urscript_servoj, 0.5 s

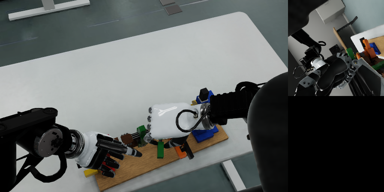R joints 72 -28 14 110 -106 28 -11, 304 46 170, -27 28 -92, 41 90 16, 14, tips -46 127 177, -52 166 196, -52 124 145, -72 130 134, -91 136 124. L joints -116 54 38 -112 -27 -11 32, 279 109 216, -12 -98 -14, 53 6 -85, 33, tips 52 110 185, 55 179 196, 55 125 144, 76 130 135, 96 133 126. Camera -14 172 858, 56 -15 -82, -26 -97 0
servoj([1.2654, -0.4901, 0.2529, 1.9195, -1.8458, 0.4853, -0.1932]) # right
rq_move(216) # right
set_thumb([-0.046, 0.127, 0.177]) # right
set_index([-0.052, 0.166, 0.196]) # right
set_middle([-0.052, 0.124, 0.145]) # right
set_ring([-0.072, 0.130, 0.134]) # right
set_little([-0.091, 0.136, 0.124]) # right
servoj([-2.0238, 0.9512, 0.6649, -1.9505, -0.4791, -0.1841, 0.5519]) # left
rq_move(165) # left
set_thumb([0.052, 0.110, 0.185]) # left
set_index([0.055, 0.179, 0.196]) # left
set_middle([0.055, 0.125, 0.144]) # left
set_ring([0.076, 0.130, 0.135]) # left
set_little([0.096, 0.133, 0.126]) # left

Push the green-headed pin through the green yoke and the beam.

rq_move(255) # right
servoj([-1.9644, 0.8887, 0.7706, -1.9356, -0.6920, -0.1681, 0.5017]) # left
rq_move(150) # left
